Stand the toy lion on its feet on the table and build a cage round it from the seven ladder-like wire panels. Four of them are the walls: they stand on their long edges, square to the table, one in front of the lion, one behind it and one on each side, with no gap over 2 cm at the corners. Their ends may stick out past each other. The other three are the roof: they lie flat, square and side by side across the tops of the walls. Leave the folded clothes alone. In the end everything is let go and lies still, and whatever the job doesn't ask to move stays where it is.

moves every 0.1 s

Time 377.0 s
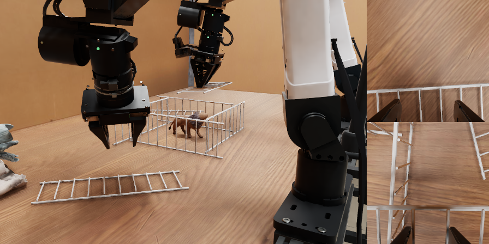C513 R510533488482598505542503591027 L469545393498592538599495516041

R482476479505506507490 L483494482493494506500
R481479476505507506490 L486499486495496505500
R478481469505506506490 L487503486496497504500
R481486477504505505490 L489503489497497504500
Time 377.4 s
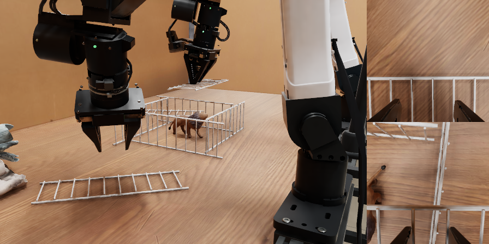C513 R505530478480598507544503590027 L466545390494593535598499519041

R483490478503506504490 L493507491498498502500
R481491475504506503490 L497511492
R479490469504505504490 L500514492
R478491467503504505490 L502513493497499498500
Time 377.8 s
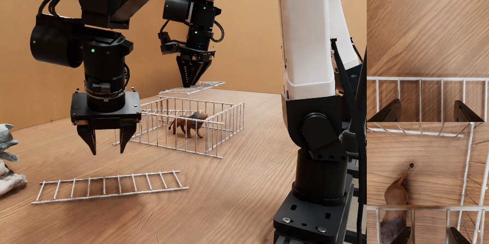C513 R501531467481598508546502589027 L464547389492593535598501520041

R481492473503504505490 L502509494497500498500
R482492479504505505490 L501506494
R486492488504504505490 L501506494
R488496493504503505490 L500505494
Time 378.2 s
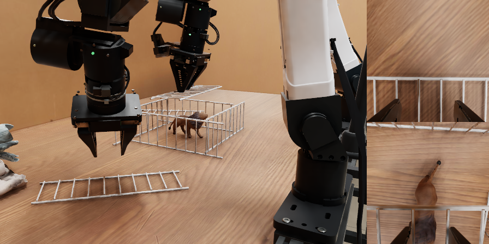C513 R498532459482598508547502588027 L465548389492593535598501520041

R489498497503503505490 L500505494
R488500497503502505490 L500504494
R490501496503501505490 L500502495
R491499498504501504490 L500501497
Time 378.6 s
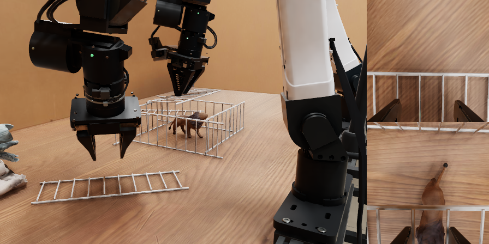C513 R496534457480598508548502588027 L465549388493594533598500521041

R494500501504501503490
R495502504504502503490
R495503505503502503490
R496504506503502503490
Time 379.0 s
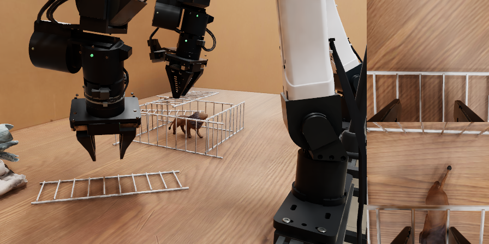C513 R495535457480598508549503587027 L464549388493594533598501520041

R498503506504502502490
R498501506504501502490
R498499506504501502490
R498498506504501502490
R498498506503501502490
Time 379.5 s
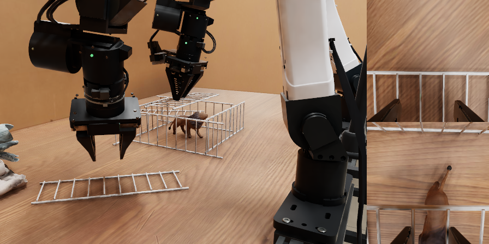C513 R495536457480598509549503587027 L464549388493594533598501520041

R498498506503501502490
R498498505503501502490
R499497504502501502490
R499497503
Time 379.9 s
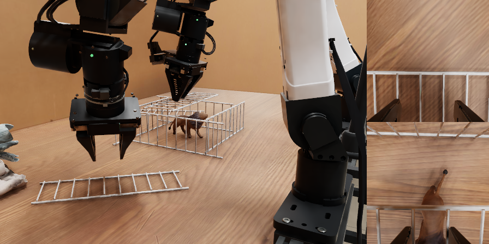C513 R495537458479597511549500587027 L464549388493594533598501520041

R500497501
R499496500
R499496500
R499496499
R499496499
R499496499
R500496499
R499496499
R500496500
R500496500
R500496500
R500497499
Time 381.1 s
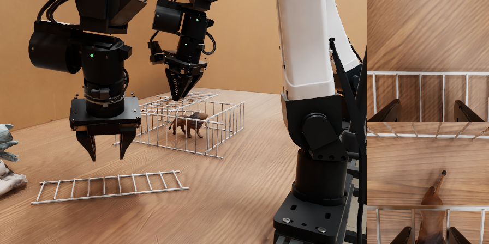C513 R494537458478597512550501587027 L464549388493594533598501520041

R500498499
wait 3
R500501500 L501503500
R499502501 L501506500
R500502501 L502507499
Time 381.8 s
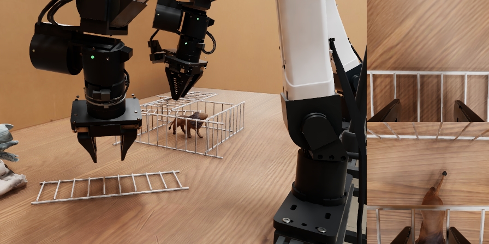C513 R494536458478597512550501587027 L465549388493594533598500520041

R500504500 L501508499
R500505500 L500508500501499501500
R499504500 L500508500
R500505500 L501508500
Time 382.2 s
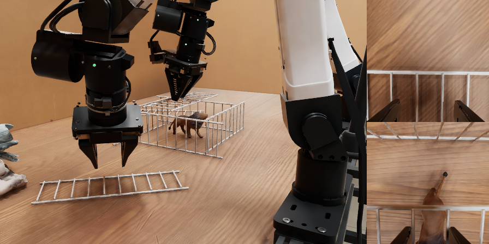C513 R494537458477597512550501587027 L465552387493594533598500521041

R499506501 L501508501
R500506501 L501508501
R500506501 L501508501
R500507501 L500509501
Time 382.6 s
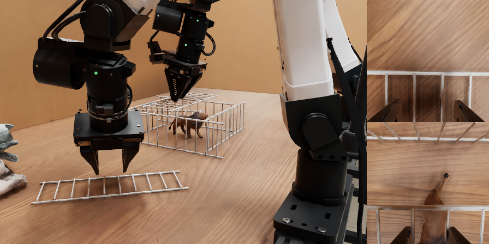C513 R494537458477597512550502587027 L466554387493594533598500521041

R500508501 L500508501
R500508501 L500508501
R501509501 L500508501
R501510501 L500507501
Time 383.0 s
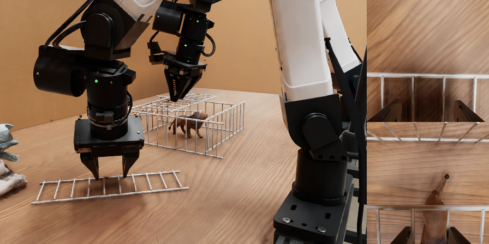C513 R494537458476596512550502587027 L465557387492594533598501521041

R501510501 L501506501
R501509501 L500503501
R501508501 L499502501
R501508501
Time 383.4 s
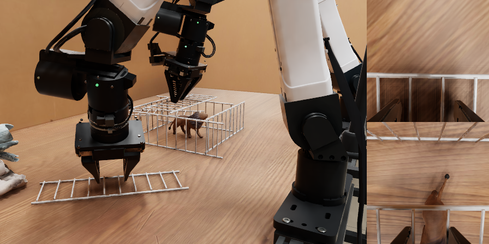C513 R494538458476596512550502587027 L466558387493594533598500521041

R501507501
R501507501
R501507501
R501507501
R501507500
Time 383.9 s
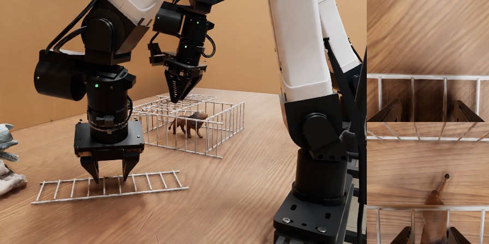C513 R494538458476596511550502587027 L465558387492594533598501521041

R501506501
R500506501
R500506501
R500505501
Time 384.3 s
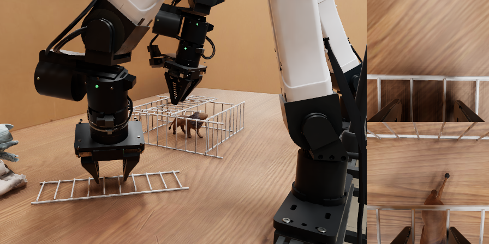C513 R494539458478597511550501587027 L466559387492594533598501521041

R500502500
hold
hold
hold
R500499500501500500515 L500500500500499500473
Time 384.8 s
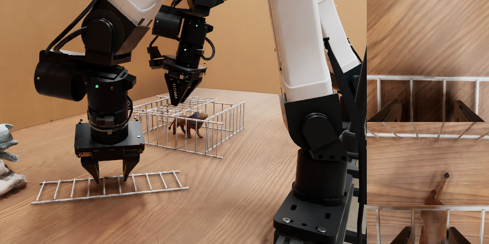C513 R494540459478597511550501587029 L466559387492594533598501521034

R500499500500500500515 L500500500500499500473
R500499500500500500511 L501500500500499500487
L501500500500499500488
L501500500500499499488
hold
R499490500500500502500 L494488501500500503490
R499480500500500505500 L486476502501500506490
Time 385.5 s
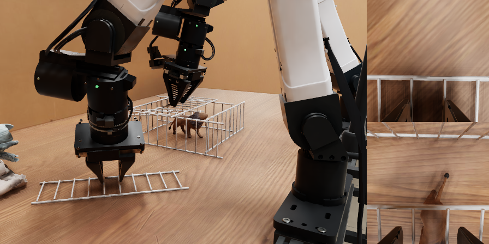C513 R494540459478597511550501587041 L466559387492594533598500521027

R495468505499501507500 L489467505500500506490
R491456510499502508500 L490458509500501506490
R491452521498506508500 L491450515500499507490
R491452530497509508500 L494446520499497506490
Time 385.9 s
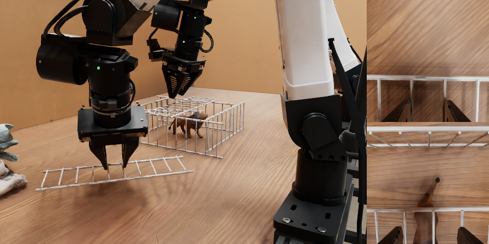C513 R493535462478597512552501586041 L467553388494594533597498523027

R497464534497514505500 L502448524496492503490
R499474533497517503500 L506452524494487502490
R498480523497515503500 L503461518494487503490
R498486521496517503500 L505464518494484503490
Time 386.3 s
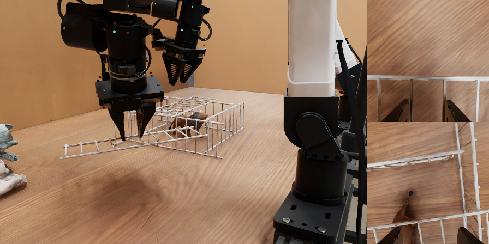C513 R494529474480597513565503576041 L474542396498596528595493531027

R500492523496519501500 L509464520492482502490
R501495521496518500500 L508466519493483503490
R500499523496519499500 L504462521495482507490
R500501523496519499500 L504460522496480508490
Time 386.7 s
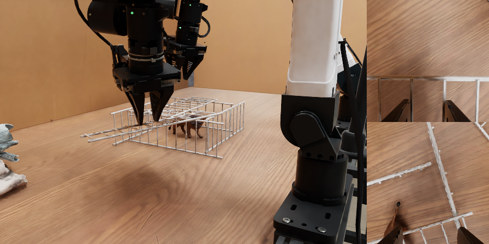C513 R495528482484598514577503564041 L481536403499598519589492545027

R499501521497518499500 L505459523496481509490
R498501524497519500500 L506459525498480511490
R497501526497520500500 L507459526499479512490
R498500524497519500500 L506462523500480511490
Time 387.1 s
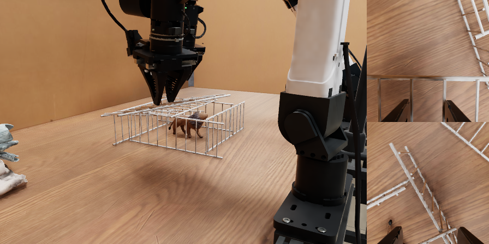C513 R496529490489598514587503549041 L488529412494599514581496558027

R498502525497520500500 L507462525502479512490
R498503525496521501500 L508463526504478513490
R497503523497519501500 L508464525505481513490
R498505523497520500500 L509465526507480512490
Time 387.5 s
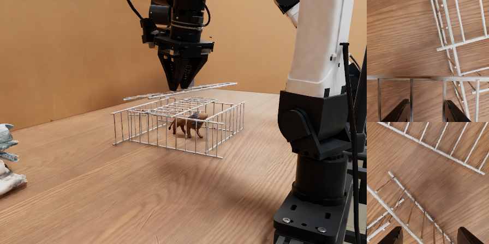C513 R496531498493599513595502531041 L494524420487598513571500571027

R498505523497520500500 L511466529508480512490
R498506522497519500500 L511467529508481512490
R499507523497519500500 L512472530508483511490
R498509523497519500500 L513478531507485510490
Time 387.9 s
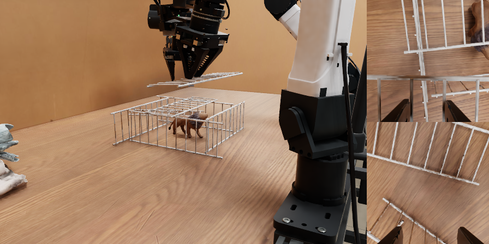C513 R496533505496599511599502516041 L501520429480597516561499579027

R498510523497520500500 L515484534506488509490
R498507515498515500500 L506487526504491508490
R499511516498513501500 L504494525504493507490
R498515518498511501500 L506499529504495507490
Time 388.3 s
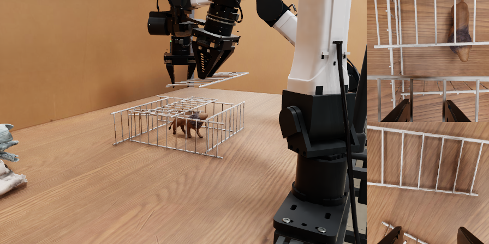C513 R496537512500600509600501500041 L509521437477596517554498584027

R499518521498511500500 L508502531503497507490
R498523518499508500500 L507508527502498507490
R497522512500505501500 L502509523503498507490
R497519506500503501500 L499509518503498507490
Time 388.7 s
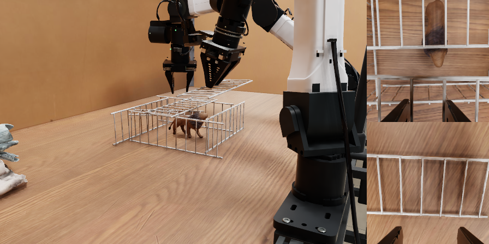C513 R495543518499600509600502493041 L513527446476595519553496585027

R502515501499503499500 L498506508500499506490
R503514500499503499500 L496509502498499506490
R503514500499502499500 L494509502499499506490
R503513499499502498500 L494510502499500506490
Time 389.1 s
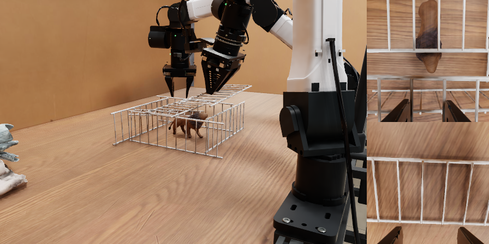C513 R495546518499600509600502493041 L513531447476595519552496586027

R503509500 L494509500498500506490
R502509500 L494505500498500506490
R502509500 L493504501499500506490
R502509500 L492504501499500506490
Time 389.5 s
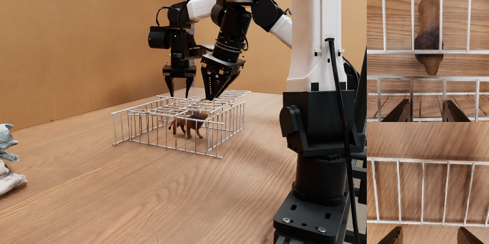C513 R495547518499600509600502493041 L513535448475595519551496586027

R503509499 L491505500499500506490
R503508499 L491504499498500506490
R503508500 L492501499498500506490
R502507500 L493499500498500506490
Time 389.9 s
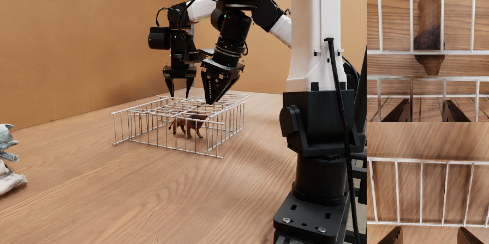C513 R495547518499600509600501493041 L513537447475595519551496586027

R502506500 L492497500499500506490
R502505500 L492497500499500506490
R501502500 L493496500499500506490
L493496500499500506490
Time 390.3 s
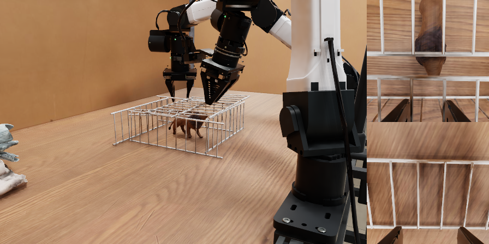C513 R496549518500600508600500492041 L512537447474595518551497586027

L494496500499500505490
L496497501500501503490
L497497501
L499498501
